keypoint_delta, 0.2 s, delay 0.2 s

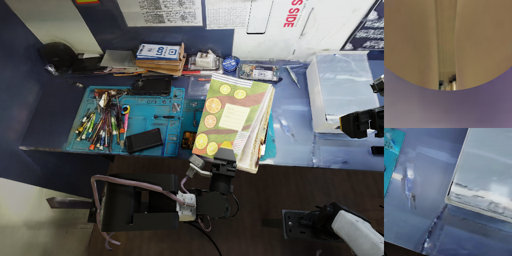R 382 512 237, -13 83 54, 98 1 22, 93. L 43 608 196, 20 -3 98, 2 -100 -3, 43. Camera 739, -9 91 40, 100 9 0

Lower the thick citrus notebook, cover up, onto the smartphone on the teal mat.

R500500500495500499504500501 L508523494504544501504457498
